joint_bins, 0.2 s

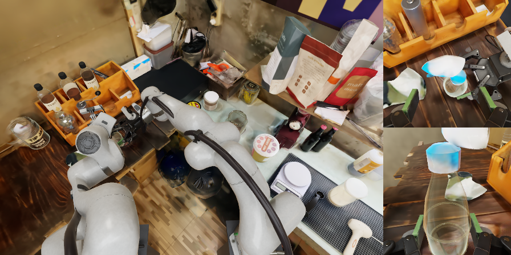R joints 36 59 1 -66 78 97 -122, 461 333 165, -58 78 -24, 80 60 -1, 63. L joints 31 -52 -44 -170 -49 163 14, 424 340 296, 63 22 -74, 34 -94 0, 86. Camera -127 -23 1100, 57 -3 -82, -4 -100 1

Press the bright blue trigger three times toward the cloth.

128 128 128 128 128 128 128 71 129 139 128 129 125 138 133 255
